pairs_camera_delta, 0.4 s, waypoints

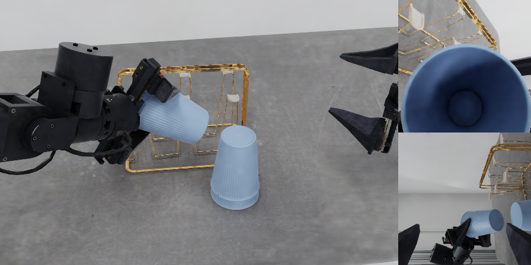R 202 -65 682, -85 -31 42, 0 80 60, 87. L -58 -32 719, 53 -11 84, 54 -72 -44, 74. Camera 598, 0 -80 -61

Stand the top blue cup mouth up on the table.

R: position x=+0 y=+2 z=+0 rotation rx=-0.5 ry=-0.2 rz=-0.2 grip=+1 | L: position x=-28 y=+24 z=+13 rotation rx=-2.9 ry=-12.1 rz=+16.1 grip=-41
